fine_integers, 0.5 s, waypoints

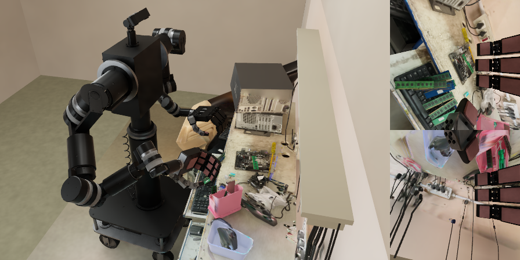R 527 -368 253, 19 14 -97, 64 73 23, 46, tips -24 92 161, -33 140 167, -34 160 142, -32 179 115. L 405 117 165, 37 -87 -32, -93 -37 -6, 50, tips -21 -99 157, -27 -151 165, -33 -170 139, -32 -189 112. Camera 864 -1477 1323, -28 78 -56, 94 34 0
52715,-36836,25260,10700,28047,2959,4614,-2356,9212,16072,-3260,13963,16725,-3441,15992,14196,-3218,17876,11515,40505,11727,16468,17588,-12434,13095,5035,-2148,-9853,15724,-2746,-15089,16504,-3284,-16980,13878,-3224,-18870,11176

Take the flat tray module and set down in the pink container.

done
